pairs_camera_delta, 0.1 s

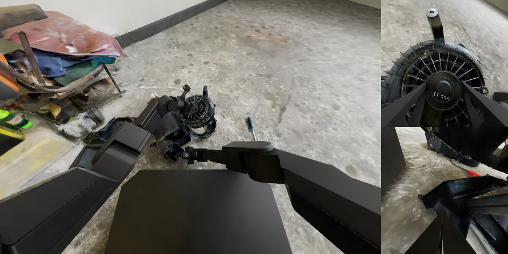R -75 182 717, -90 12 42, 0 -96 28, 0. L 11 -115 653, 70 -1 71, 61 52 -60, 65. Base. Camera 751, 0 -50 -87

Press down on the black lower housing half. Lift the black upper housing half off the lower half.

R: position x=+1 y=+2 z=+5 rotation rx=+0.3 ry=+0.9 rz=-0.5 | L: position x=-4 y=+1 z=-4 rotation rx=-0.1 ry=+1.4 rz=-0.8 grip=-42 | base forward=+0 left=+0 turn_left=+0.0
